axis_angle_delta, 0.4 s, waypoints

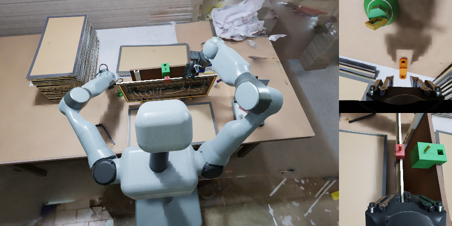R 503 -162 316, 17 41 -90, 98 1 20, 10. L 771 349 54, 60 18 -78, -33 94 -3, 38. Camera -193 -37 1215, 47 -3 -88, -9 -100 -1

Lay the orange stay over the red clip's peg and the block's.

right position: 0.0 0.0 0.0; rotation: 0.40 0.88 0.27 0.1; gripper: 0.0
left position: 0.2 0.5 -1.5; rotation: 0.88 -0.18 0.44 2.0; gripper: 3.8
